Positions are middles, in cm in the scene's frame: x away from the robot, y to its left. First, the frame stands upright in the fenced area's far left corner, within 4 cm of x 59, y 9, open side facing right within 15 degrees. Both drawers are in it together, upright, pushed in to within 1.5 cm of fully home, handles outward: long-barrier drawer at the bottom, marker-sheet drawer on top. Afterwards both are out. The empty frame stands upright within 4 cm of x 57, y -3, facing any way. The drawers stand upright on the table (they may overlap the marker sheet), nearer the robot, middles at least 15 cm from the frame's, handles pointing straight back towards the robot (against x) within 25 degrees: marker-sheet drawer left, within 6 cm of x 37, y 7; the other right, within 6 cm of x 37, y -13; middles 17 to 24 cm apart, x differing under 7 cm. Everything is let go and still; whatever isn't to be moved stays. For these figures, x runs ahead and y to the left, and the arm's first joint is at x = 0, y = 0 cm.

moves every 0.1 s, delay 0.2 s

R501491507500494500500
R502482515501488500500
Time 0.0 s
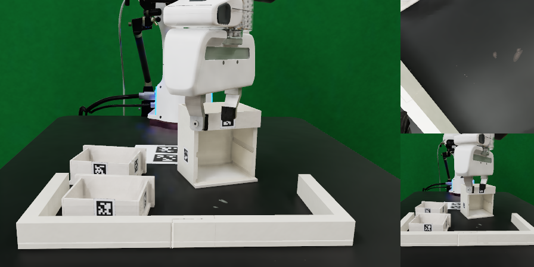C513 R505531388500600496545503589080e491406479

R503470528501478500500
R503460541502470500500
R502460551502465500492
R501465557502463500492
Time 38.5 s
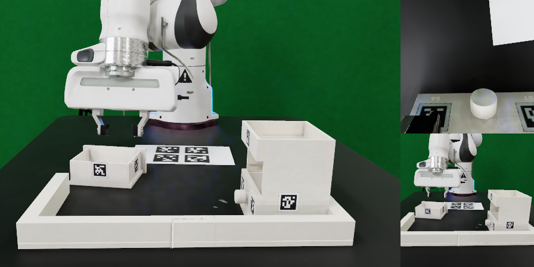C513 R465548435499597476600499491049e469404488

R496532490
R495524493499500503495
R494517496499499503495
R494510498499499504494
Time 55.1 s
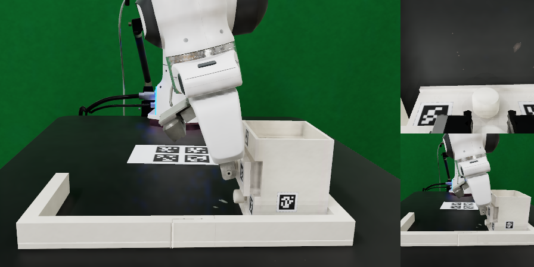C513 R508547384524597501493500600019e464423467

R472496504501497500500
R475496504502497500500
R478496504502497500500
R480495504502497500500
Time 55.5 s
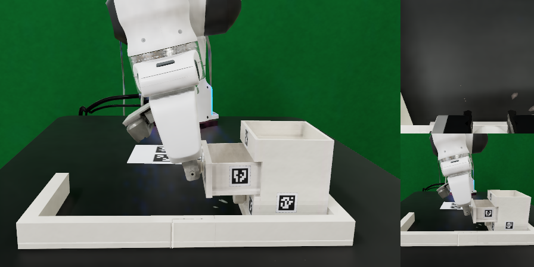C513 R498547383524597500494502600019e460423469

R483495504502497499500
R486495504503497499500
R488495504503497499500
R489495504503497499500
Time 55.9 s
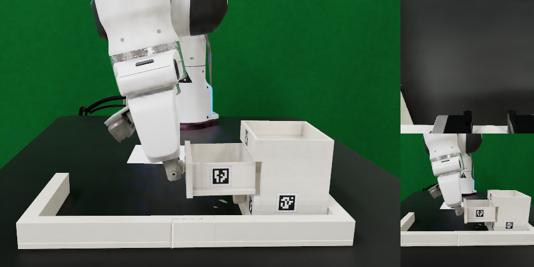C513 R492547383523597499494503600019e458423470

R489495504503497499500
R490496504503497499500
R493496504503497499500
R495496504503497499500
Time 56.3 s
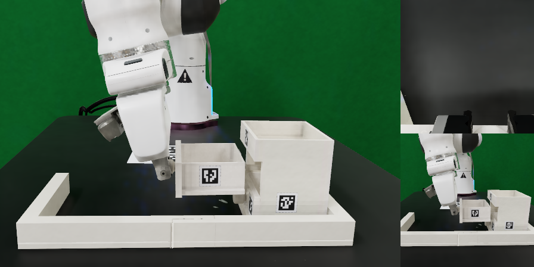C513 R489547383523597499494502600019e457423470

R498496505503497499500
R498496505503497499500
R498496505503498499500
R498496505503498499500
R499496504502498499500
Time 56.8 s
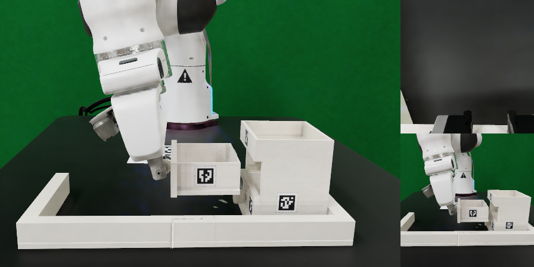C513 R488547383523597499493502600019e456423471

R500496502
R502496502
R502496501
R502497501
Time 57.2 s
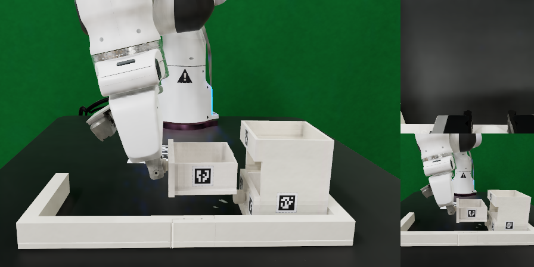C513 R487547384523597502491500600019e456423471

R501497501
R500498501
hold
hold
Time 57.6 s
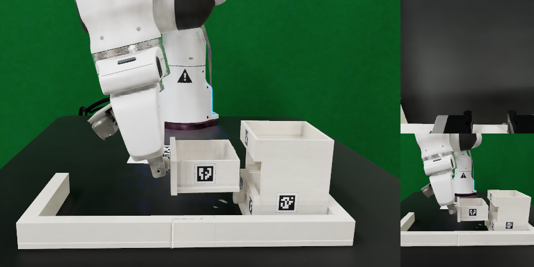C513 R488546383524597502491500600019e456423471

hold
hold
hold
R500501502
R500501502
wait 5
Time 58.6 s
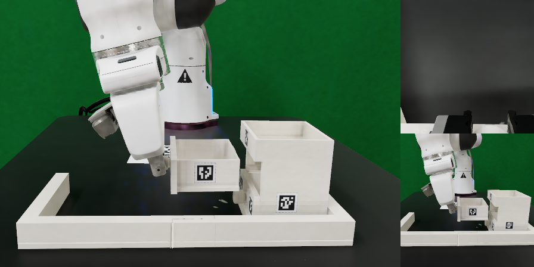C513 R488546384524597502491500600019e456422472

R498501511500510500506
R497501523500519500500
R496502537499530501500
R494502547498536502500
R497501554498540502500
R500499557498541503500
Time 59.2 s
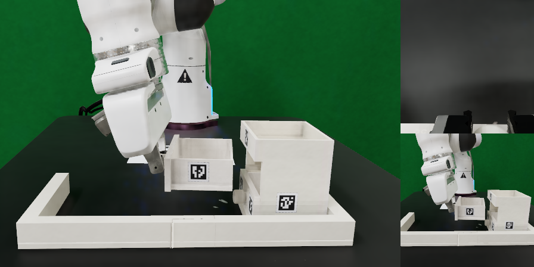C513 R487547390525597499509499600019e457419474

R508499558499542503500
R515499558499542503500
R528500556499541503500
R537500555498540503500
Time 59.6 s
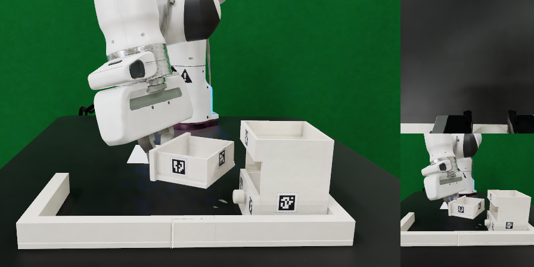C513 R487549406522597490548498588019e462412479

R545501553498539503500
R549501552498538503500
R550501551498538503500
R550502550498537503500
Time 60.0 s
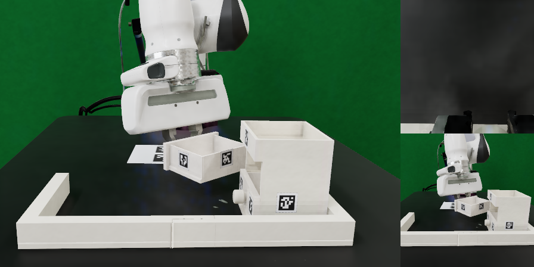C513 R497551423514597483579499561019e476407480

R544507543498533502500
R539512536497529501500
R524518521498519500500
R514526509498511500500
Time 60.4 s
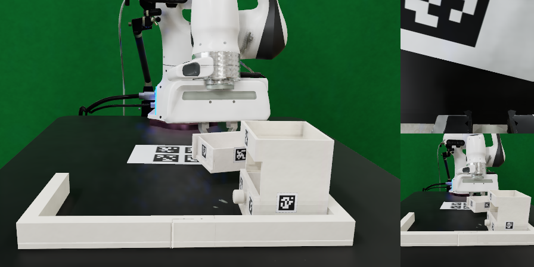C513 R510552439504598479596502529019e494407479

R508524501499506499500
R505520496499504499500
R507515493
R507511492
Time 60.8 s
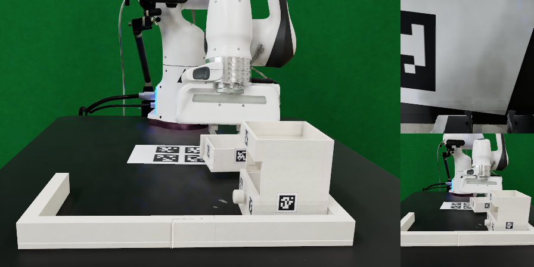C513 R513556445501598478598504518019e500410476

R507509492
R506508492
R506508494499501499522
R505507496500500499522
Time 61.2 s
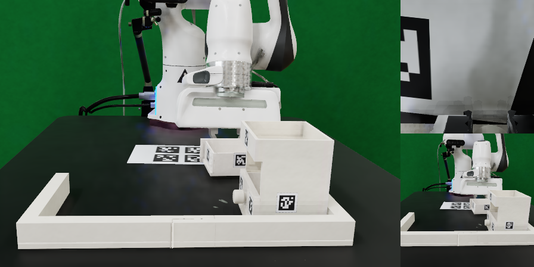C513 R514557444500597477599503517019e500412474

R503505498500500499512
R502502500
hold
hold
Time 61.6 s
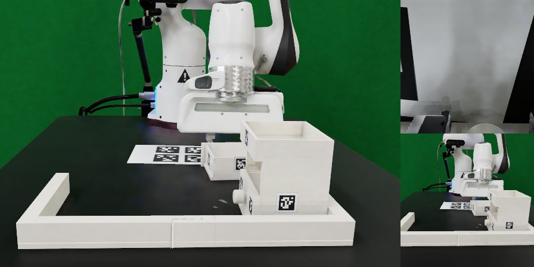C513 R515559443501597477599503515039e501414471

R499487507
R497475513
R494458508500495500500
R491443502500490500500
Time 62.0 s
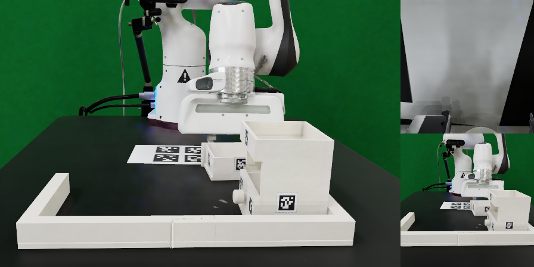C513 R515559443501597477599502515039e500413472

R483447482501479500500
R475457465501468500500
R466470454501462501500
R461481448502459501500
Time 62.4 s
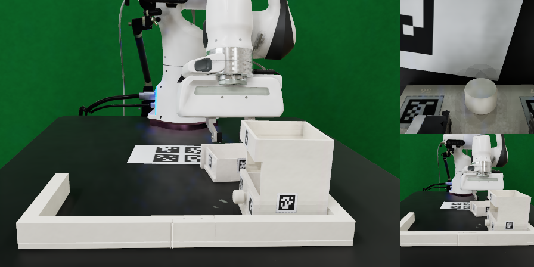C513 R515549439505597476596502526039e497405482

R465489444502458501500
R471492441502457501500
R482497439502457500500
R493502438503456499500
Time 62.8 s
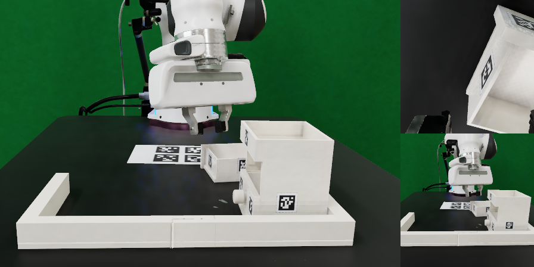C513 R502542422513597479576503565039e481402487

R504507438503456498500
R512511437503456497500
R517514437503456497500
R519515437503456497500
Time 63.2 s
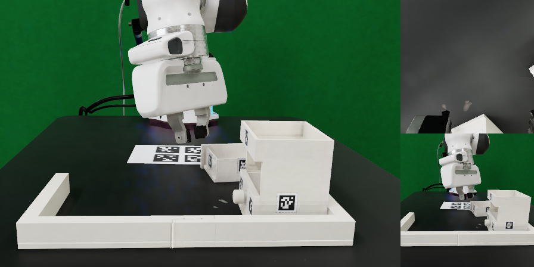C513 R498542407518597486547504588039e471407482

R518514444503461497500
R517512450503466497500
R515508466502477498500
R513504480502485498500
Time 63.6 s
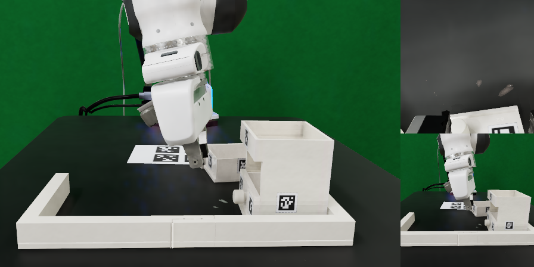C513 R501546391522597496509502600039e463417473

R511501491502491499500
R509497497502494500500
R508495499502495500500
R507494500502496500500
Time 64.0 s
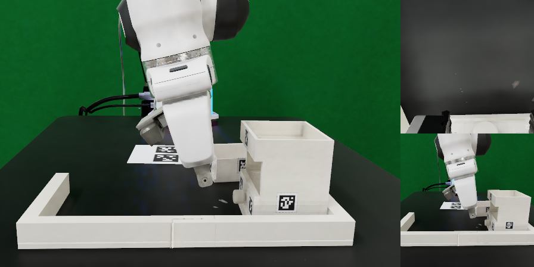C513 R503549384524597499497502600039e461424468

R506495500502497500500
R504497500
R502498501
hold
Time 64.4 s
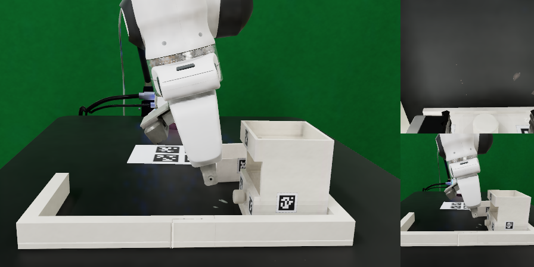C513 R504548384524597501493500600039e461424467

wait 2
R504508501
R509517501
R515528501
R520536500
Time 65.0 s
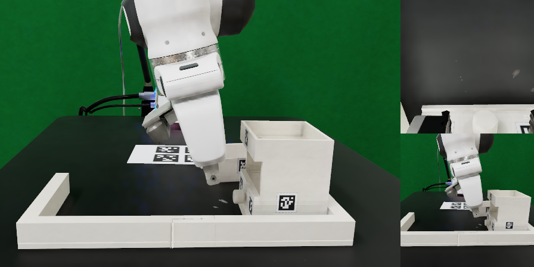C513 R505548384524597502492500600039e462424467

R522531497
R522523495497502500500
R514514494497503500495
R506508494497503501495
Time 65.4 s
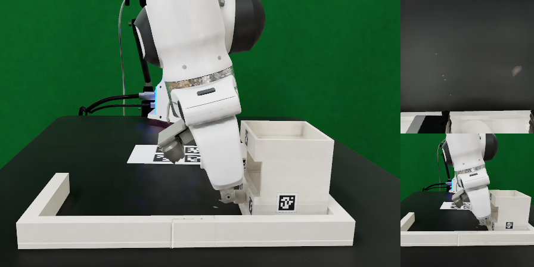C513 R511555386524597505490497599039e464428463

R500505494497503501495
R498505495497503501495
R498505496497503501495
R498505496497502501495
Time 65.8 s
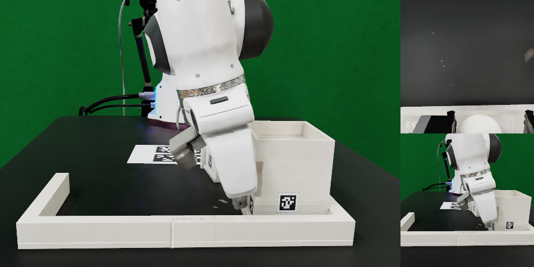C513 R514556386525597505491497600033e465429461

R499505497497502501495
R500504499498501501495
R501502500499501500495
R501501501500500500495
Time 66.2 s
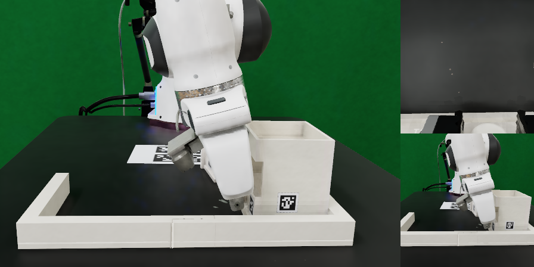C513 R513557384524597502492499600027e465430461

R500499501500500500495
R500499500500500500495
R499499500500500500495
R499499500500500500495
